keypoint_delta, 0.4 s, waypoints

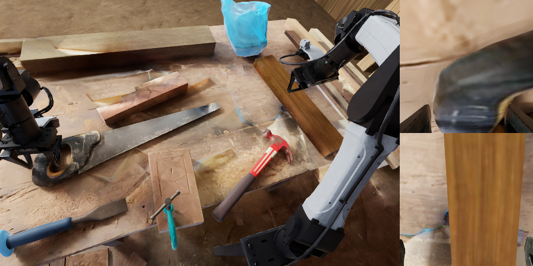R 404 463 487, -10 98 19, 91 1 41, 98. L -339 549 207, 6 93 -35, 99 0 16, 61. Camera 567, 11 85 51, 99 -13 0

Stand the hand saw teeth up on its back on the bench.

R513514512503500497502499499 L500500500496500499504500501
